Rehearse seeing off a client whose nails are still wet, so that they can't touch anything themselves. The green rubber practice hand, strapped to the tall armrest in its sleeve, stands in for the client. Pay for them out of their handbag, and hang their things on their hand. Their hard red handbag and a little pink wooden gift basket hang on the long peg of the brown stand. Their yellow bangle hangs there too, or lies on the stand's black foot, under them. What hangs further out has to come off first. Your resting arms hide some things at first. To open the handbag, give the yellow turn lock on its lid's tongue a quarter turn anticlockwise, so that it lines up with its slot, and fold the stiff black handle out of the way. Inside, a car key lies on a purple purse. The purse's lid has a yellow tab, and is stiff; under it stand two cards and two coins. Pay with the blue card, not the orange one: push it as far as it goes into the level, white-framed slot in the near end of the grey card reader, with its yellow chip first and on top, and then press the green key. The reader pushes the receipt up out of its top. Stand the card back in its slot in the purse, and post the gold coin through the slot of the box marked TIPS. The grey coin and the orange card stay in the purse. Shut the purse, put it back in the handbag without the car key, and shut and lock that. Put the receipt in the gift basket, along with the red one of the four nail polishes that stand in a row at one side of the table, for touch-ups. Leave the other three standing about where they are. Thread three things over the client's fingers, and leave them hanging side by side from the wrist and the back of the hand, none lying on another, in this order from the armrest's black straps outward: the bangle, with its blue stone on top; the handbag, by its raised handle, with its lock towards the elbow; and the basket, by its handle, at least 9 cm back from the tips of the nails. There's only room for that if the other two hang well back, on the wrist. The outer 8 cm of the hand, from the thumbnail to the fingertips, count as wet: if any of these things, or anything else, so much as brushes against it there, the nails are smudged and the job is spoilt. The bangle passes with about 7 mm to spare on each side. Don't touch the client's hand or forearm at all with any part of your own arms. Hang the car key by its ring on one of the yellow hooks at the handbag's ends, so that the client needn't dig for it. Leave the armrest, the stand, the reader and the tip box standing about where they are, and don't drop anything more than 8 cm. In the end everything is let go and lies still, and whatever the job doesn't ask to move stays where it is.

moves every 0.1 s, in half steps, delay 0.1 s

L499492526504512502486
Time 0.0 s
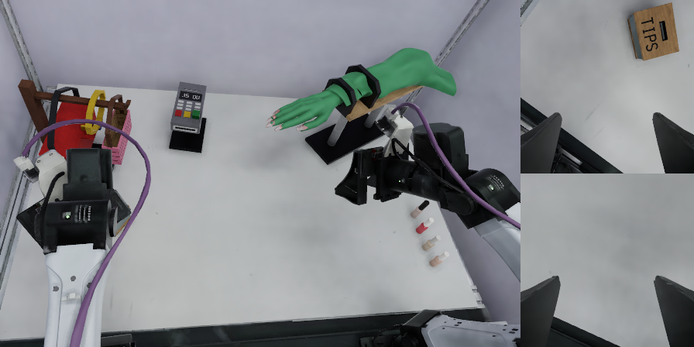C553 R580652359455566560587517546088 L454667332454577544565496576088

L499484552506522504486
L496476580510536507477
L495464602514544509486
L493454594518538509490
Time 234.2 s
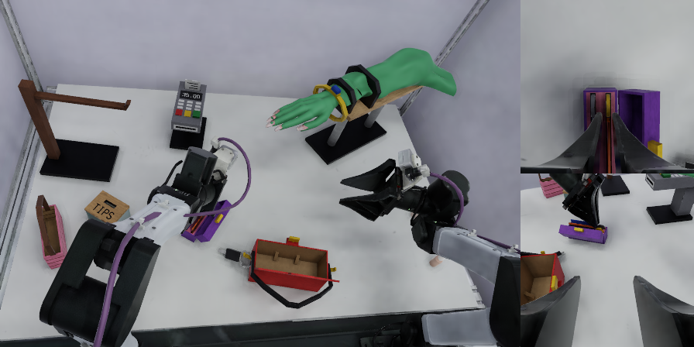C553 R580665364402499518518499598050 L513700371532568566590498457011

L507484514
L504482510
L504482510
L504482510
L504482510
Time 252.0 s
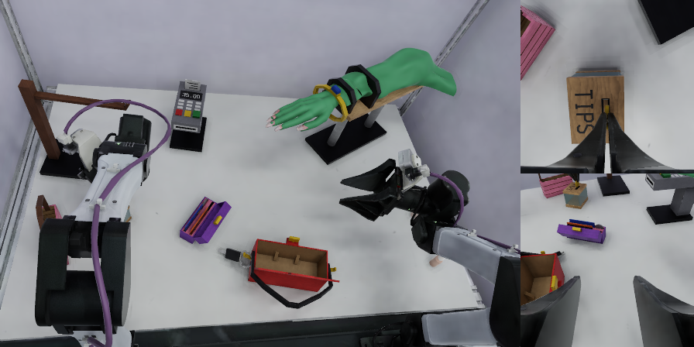C553 R580665364402499518518499598050 L452692366443577528546502589003

L500522494490502500497
L500526494490502500497
L500526494490502500497
L500526494490502500497
L500526494490502500497
L500526494490502500497
L500522494492502500497
L500514496494502500497
L500506498
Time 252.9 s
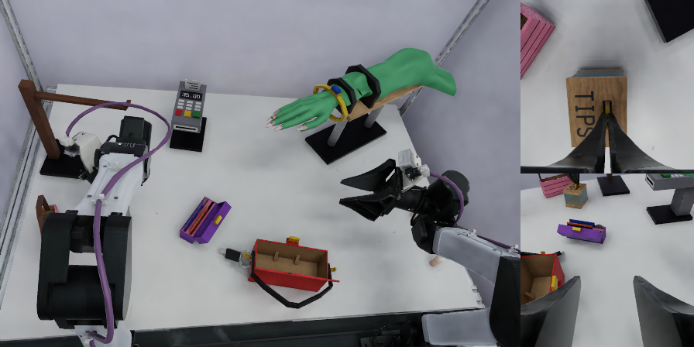C553 R580665364402499518518499598050 L452695366443578526546505589003

hold
hold
hold
hold
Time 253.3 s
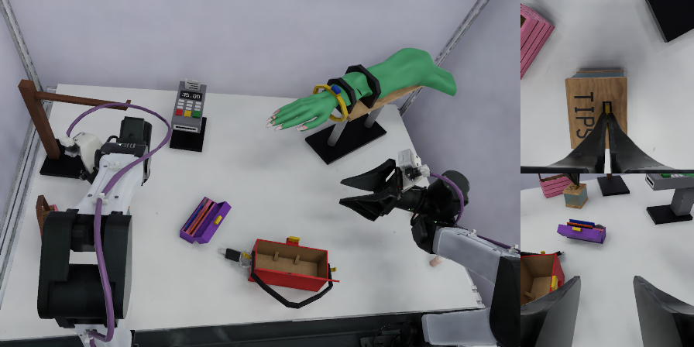C553 R580665364402499518518499598050 L452695366443578526547505588003

L502500498498500500514
L502500498498500500513
L500500498498500500512
hold
hold
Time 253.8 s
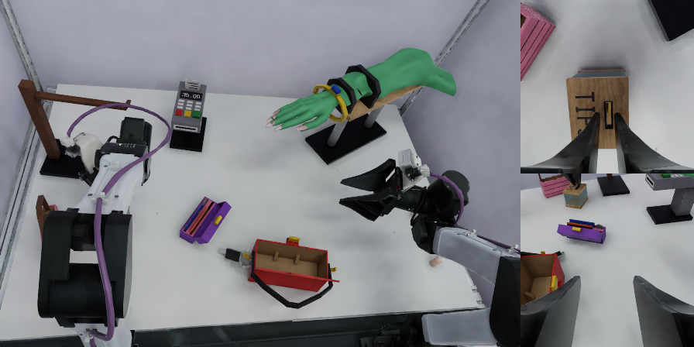C553 R580665364402499518518499598050 L452696366443578525547506588015

hold
L500496502
L500496502
L500496502
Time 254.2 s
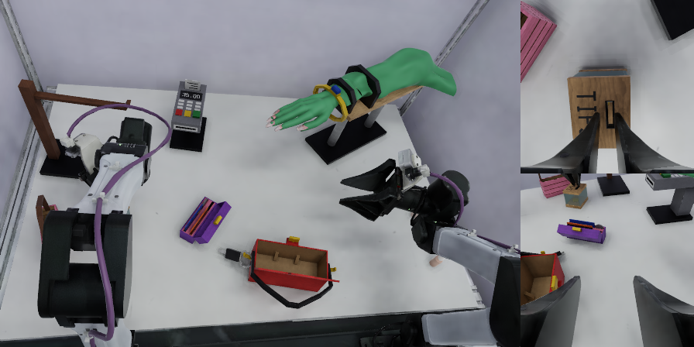C553 R580665364402499518518499598050 L452696365443578525547507588015

L502468502
L502442502
L532438502502498494505
L560444501504498492505
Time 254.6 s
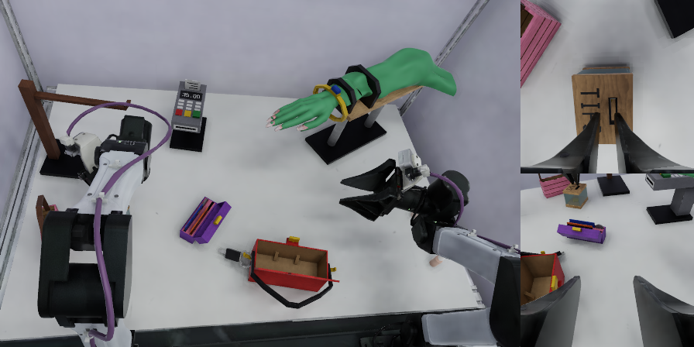C553 R580665364402499518518499598050 L452692366443579523547508588017

L574464492502498490500
L587478484499496488505
L587480482499492486500
L591478485501490484500
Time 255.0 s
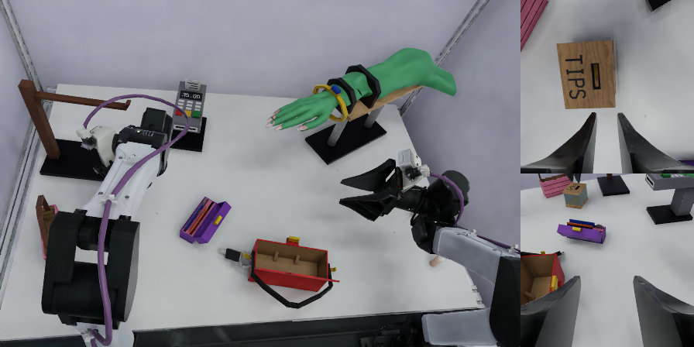C553 R580665364402499518518499598050 L463688365445580524549508587023

L572484490501490486500
L572492488497490484500
L575496486495490484500
L591494485495490482500
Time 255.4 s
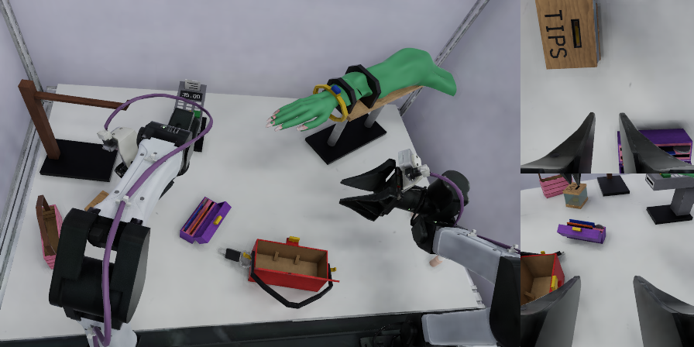C553 R580665364402499518518499598050 L474686364449583523548506588024

L576494488497492484500
L575494486497492484508
L575492484497490484508
L589490484497490484506
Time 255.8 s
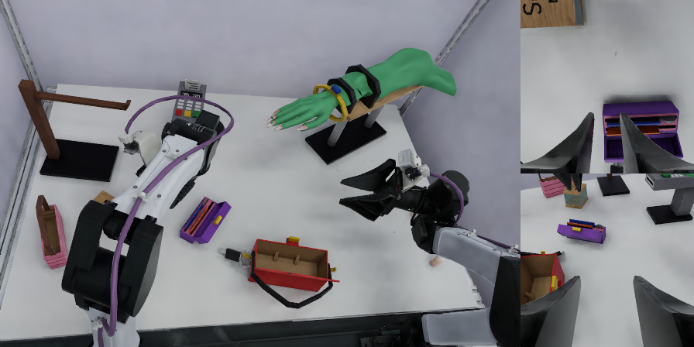C553 R580665364402499518518499598050 L486685363454586521547504588032

L575492486497492486500
L575498484495492486500
L575502482493490484500
L587502484493490484500
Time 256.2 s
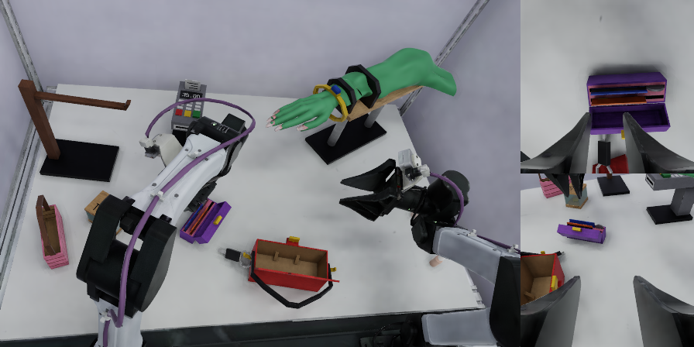C553 R580665364402499518518499598050 L498685362458588520546502589032

L573502484495492486500
L567510485495492486500
L553516485493490488500
L550518490494492490500
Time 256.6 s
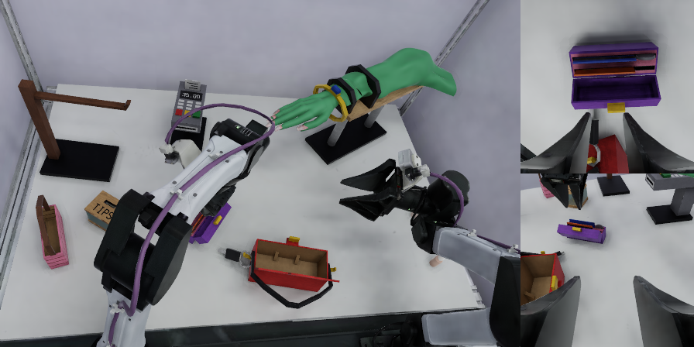C553 R580665364402499518518499598050 L508686361462590519546501589032

L550518492496494490500
L546514490496496490500
L534512494498494490500
L522512499500494492500
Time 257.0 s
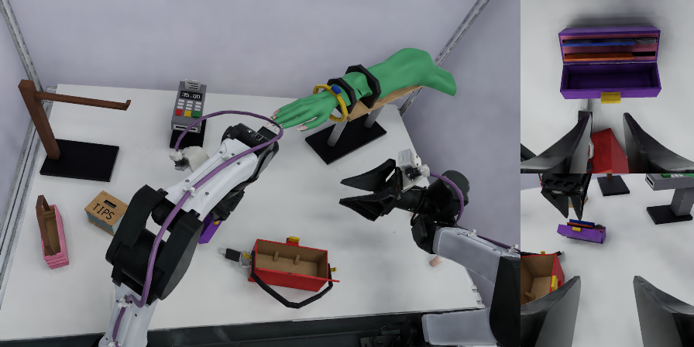C553 R580665364402499518518499598050 L514689360464592516545502589032

L516514501500494494500
L516518501500496494500
L514522499498496494500
L514526497498498494500
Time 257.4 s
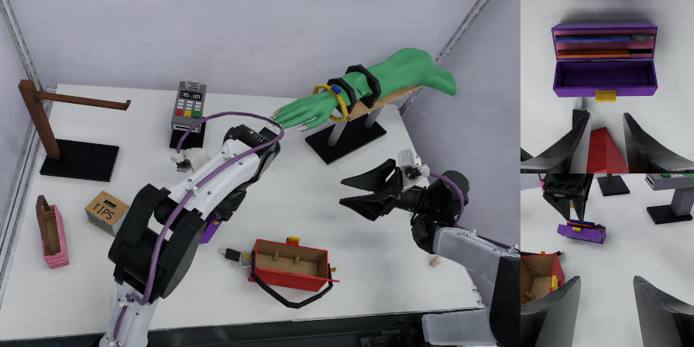C553 R580665364402499518518499598050 L515690361465592516544501590032

L512524493496498496500
L508520492496498496500
L507516490
L507512490
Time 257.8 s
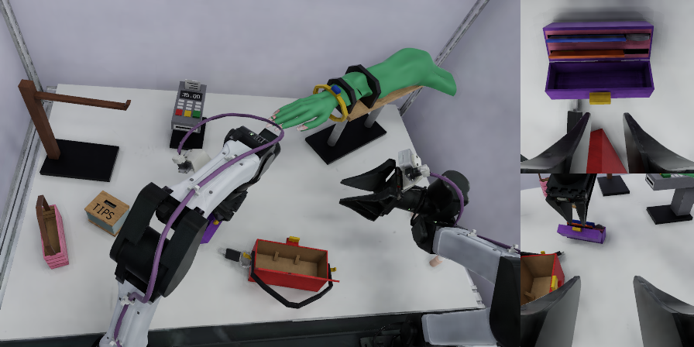C553 R580665364402499518518499598050 L516692362466592517544500590032

L505512488496498498500
L505512488496498498500
L503510488
L504506492
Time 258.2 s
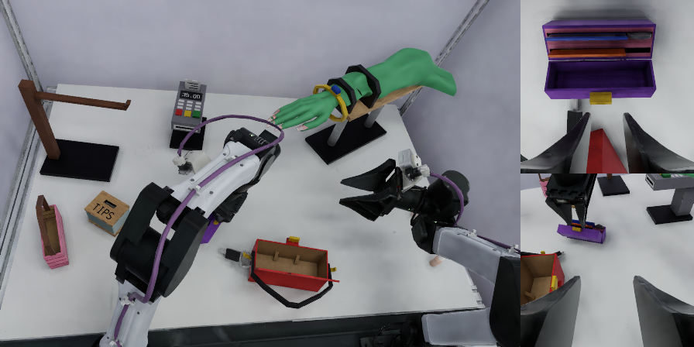C553 R580665364402499518518499598050 L516693361466593516544500590032

hold
hold
hold
hold
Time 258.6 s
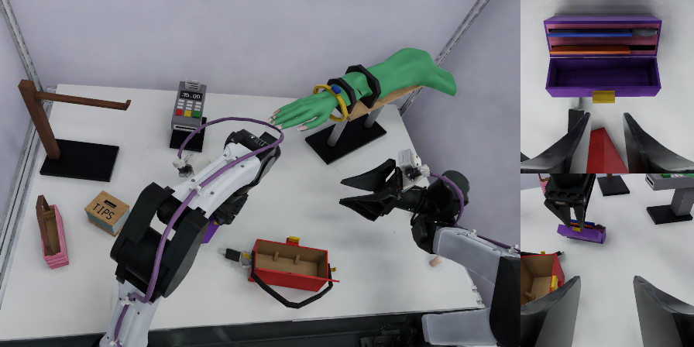C553 R580665364402499518518499598050 L517694360466593515543501590032

hold
L494506500
L492512500
L488516501
L488512505
L488510507
L488508509
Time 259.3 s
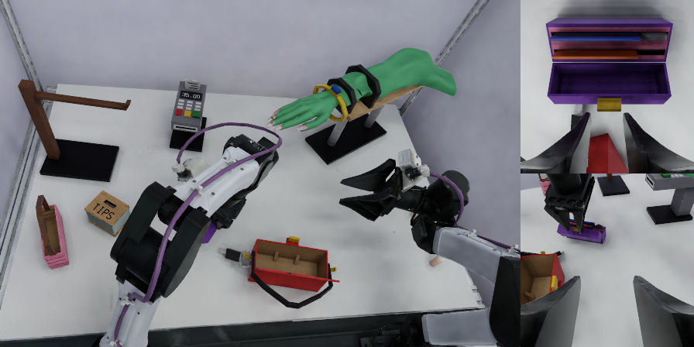C553 R580665364402499518518499598050 L516697359466593514543502590032

L488504509
L489496511
L491490510
L490490508
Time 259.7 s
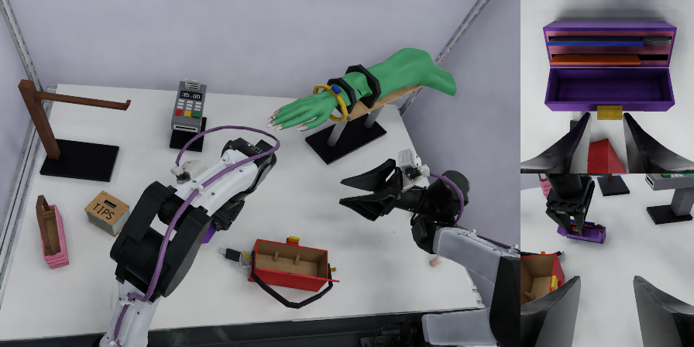C553 R580665364402499518518499598050 L516699360466593514543502590032

L490490506
L490490504
L492490504
L494490502
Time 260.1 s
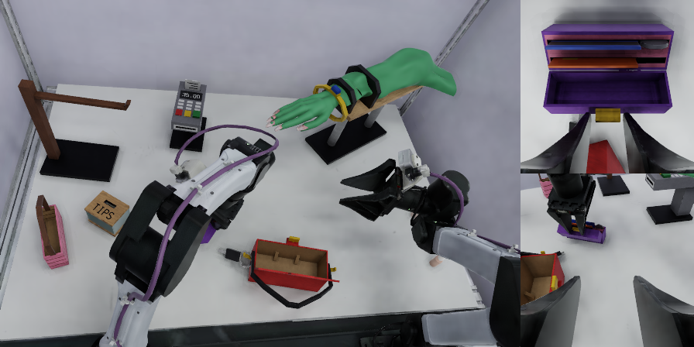C553 R580665364402499518518499598050 L515699360466593514543502590032

L498490502
L498490502
L498492500
L500494500
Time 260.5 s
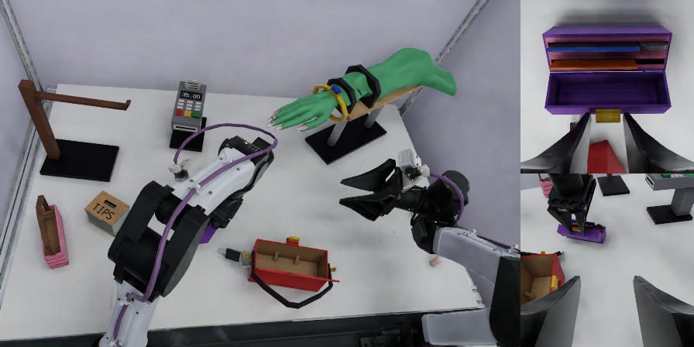C553 R580665364402499518518499598050 L515698361466593515543501590032

hold
hold
hold
hold
L500502500498498500468
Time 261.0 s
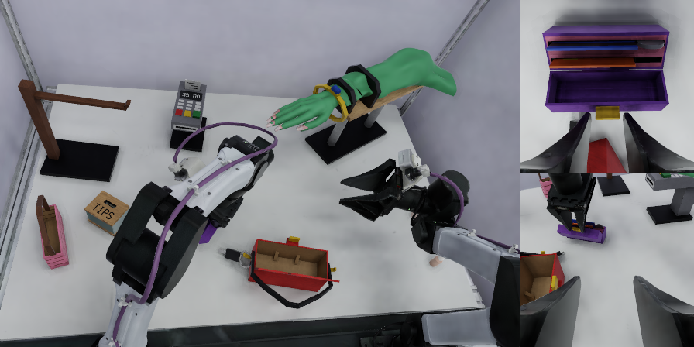C553 R580665364402499518518499598050 L515698361467593515543501590032

L500502500498498500468
L500502500498498500479
L500502500498498500479
L500502500498498500479
L498494498500504500490
L498486494498510500490
R476520499502494496500 L493486486500522500490
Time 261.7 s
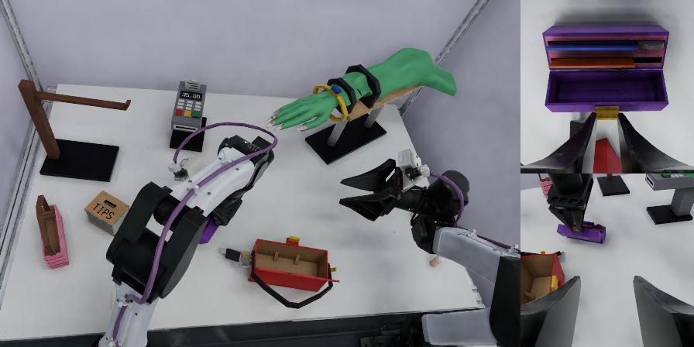C553 R580665364402499518518499598050 L515698360467593515544501590021

R452538496502486494500 L491486480500534500490
R450540496502486494500 L493486480500532500490
R438550499500486492500 L495486484502534500490
R438548505504488490500 L502490492504536498490
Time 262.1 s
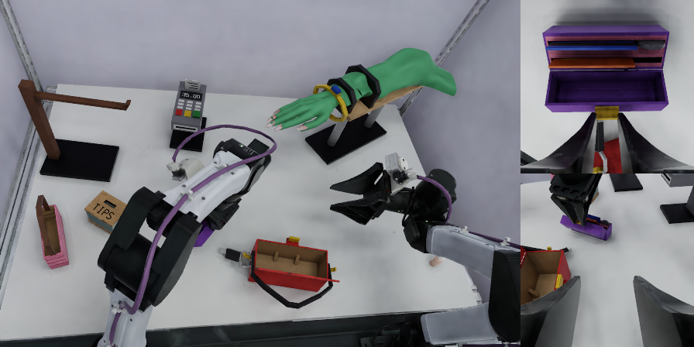C553 R575670362401501511511499599050 L513696357467593517553503585021

R428552508505486488500 L499496486504538498490
R444540511506492492500 L502494492504532498490
R445542517506492490500 L506492496506532496490
R441544519506490490500 L508492498508534496490
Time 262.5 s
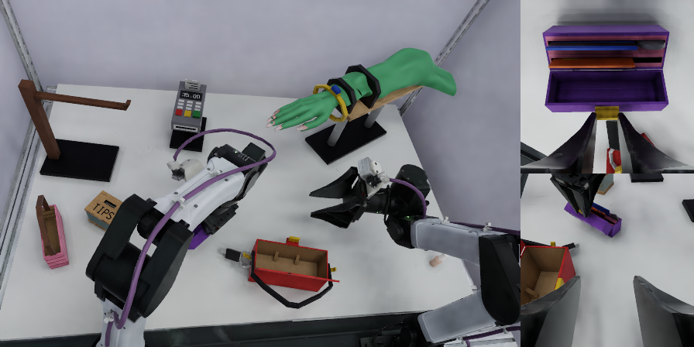C553 R565678361400506502502498600050 L511696354469593520565505576021

R425548522507486488500 L506496492506538496490
R443540517506490490500 L506494496506530496490
R443542517504490490500 L508492500506532494490
R441542521506490490500 L508494500506534494490
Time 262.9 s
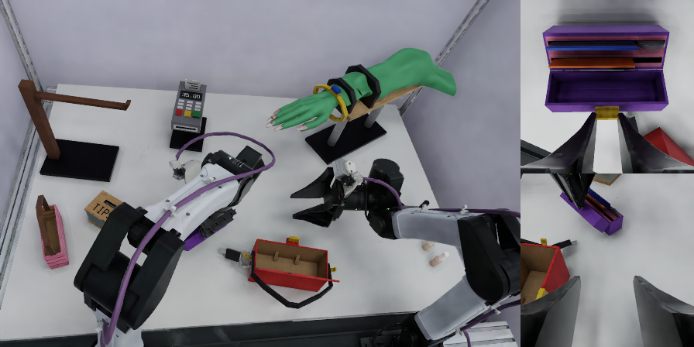C553 R556684362401510496495498600050 L510696351472593524574505567021

R423546526506484490500 L504496494506538494490
R439540517504488492500 L506494498506530494490
R442544509502488490505 L506492502508530494490
R440546501504488490505 L506494504508532494490
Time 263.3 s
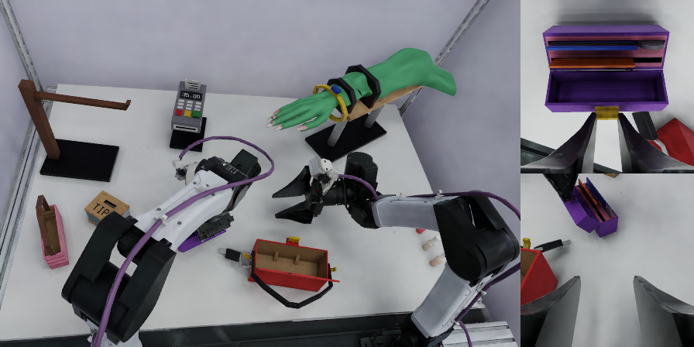C553 R547691365402515488488497599051 L510696349476593527583505555021

R424550502504484490500 L502498500506536494490
R438542499504488492500 L502496502506530494490
R442546493502488492500 L506494506508528494490
R443544491504490492500 L508496508508526494490
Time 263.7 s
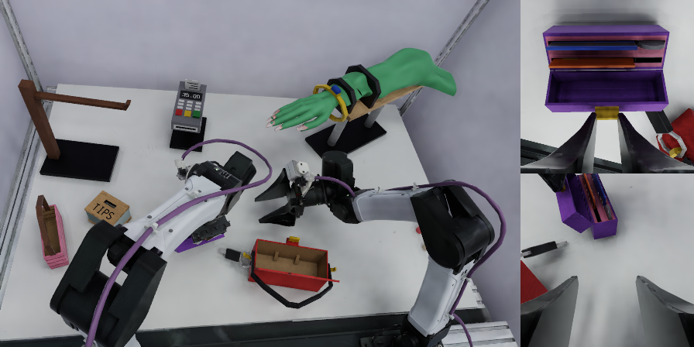C553 R538697365404519481481497598055 L508696347480594529589505545021

R436542493504488492500 L510498506508524494490
R437542489504488492500 L508496508508522494490
R447536491502488490500 L510496509508516494490
R458528496502490492500 L511494513508512494490
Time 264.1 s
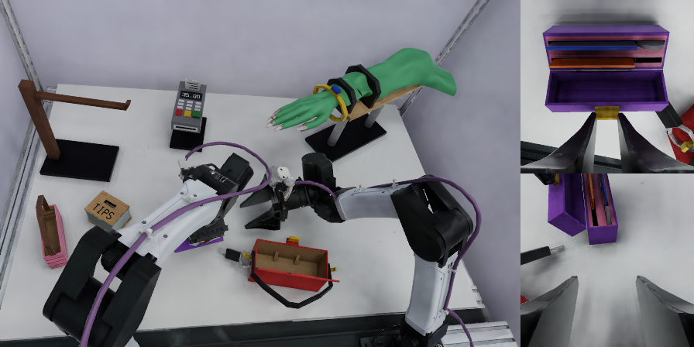C553 R529703363406523475474498596055 L508696345483594530593505536021

R464522498502492492500 L513496513508508494490
R470520495502492494500 L513496513508506494490
R474520493500492494500 L513496513508504494490
R474520493500492494500 L511496511508504494490
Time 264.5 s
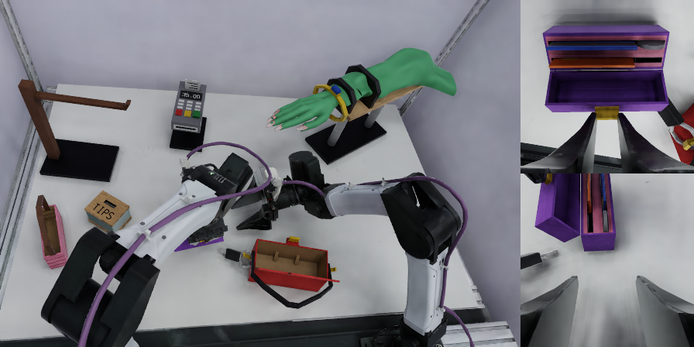C553 R525705363407525472471498596055 L508696346484594531594505534021

R476518493500494494500 L508496510506502496490
R476518493500494494500 L504498506
R478516491500494494500 L502500504
R482514495500494496500
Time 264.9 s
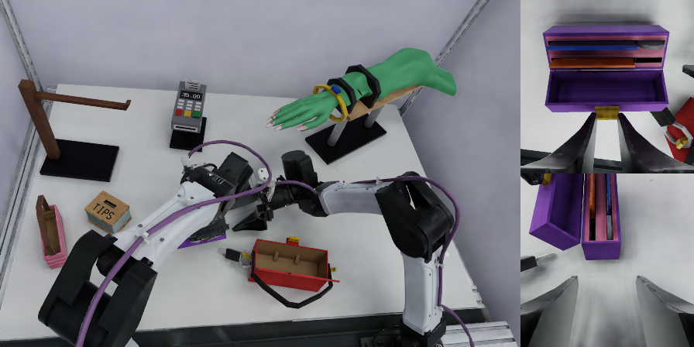C553 R523707363408527470469499595055 L509695347487593534594501533021

R486510495
R490508494
R492506494
R490506496
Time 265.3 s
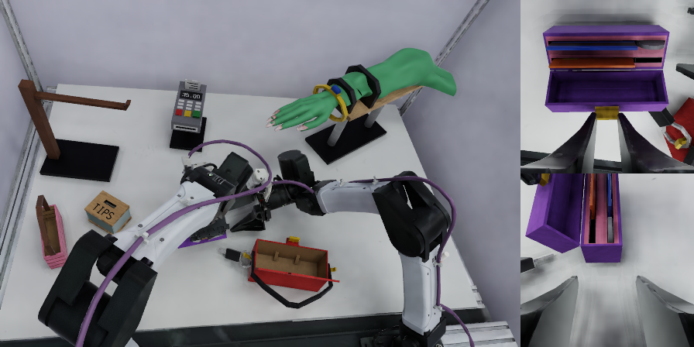C553 R522708363409528469468499595055 L509695347487593534594501533021

R490504496
R492504496
R494504496
R498502498
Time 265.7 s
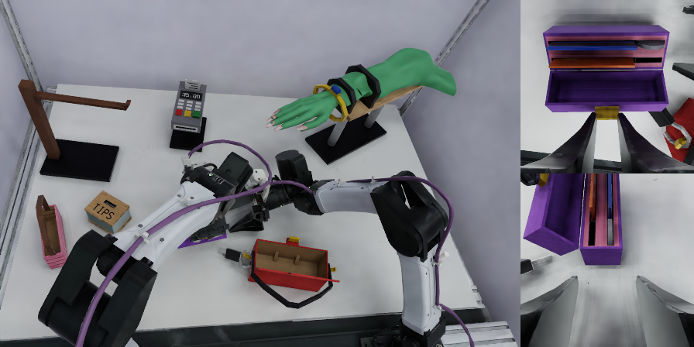C553 R521708362409528468467499594055 L509695347487593534594501533021

hold
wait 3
R490502496
R482506491
R475508489
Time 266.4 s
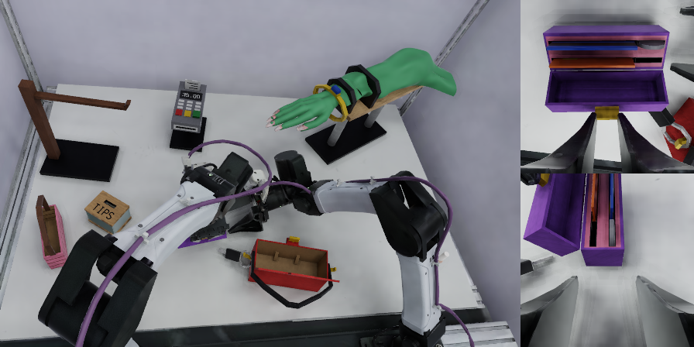C553 R521709362410528468466499594055 L509695347487593534594501533021

R480504493
R482500497
R482496503
R480496503
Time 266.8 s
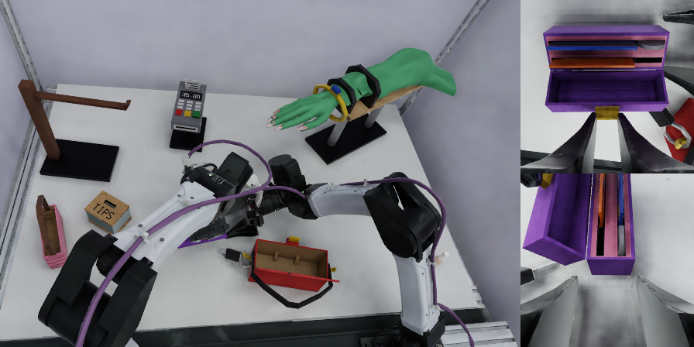C553 R518711360410529467465500594055 L509695347487593534594501533021

R478498499
R478498497
R484496499
R488494503
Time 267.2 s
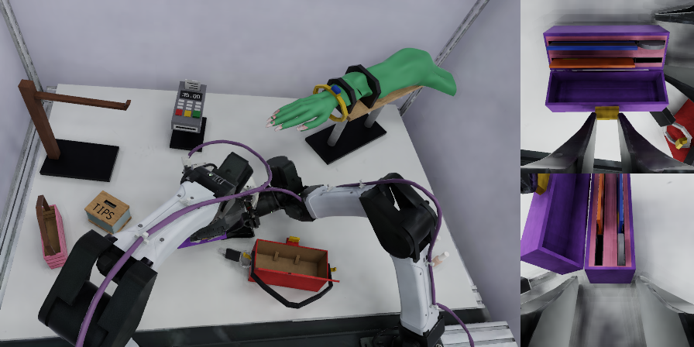C553 R516712359410529467465500594055 L509695347487593534594501533021

R492492506
R494492506
R494494506
R494494506
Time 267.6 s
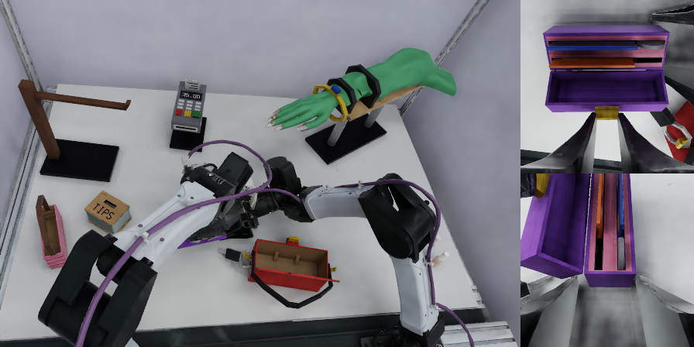C553 R515712359410529467465500594055 L509695347487593534594501533022

R494494504
R496496502
R498496502
hold
